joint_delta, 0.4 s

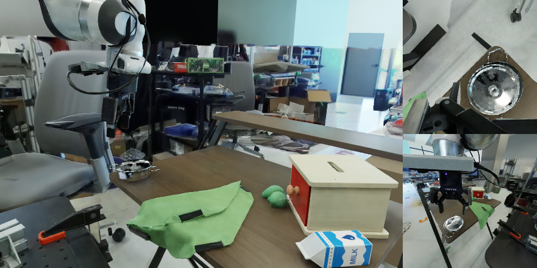R joints 17 28 19 -115 -1 139 76, 473 363 128, -13 11 -99, 65 76 0, 90. Camera 254 -325 309, 56 78 -26, 81 -58 0

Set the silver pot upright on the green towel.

R519529489533493503537500
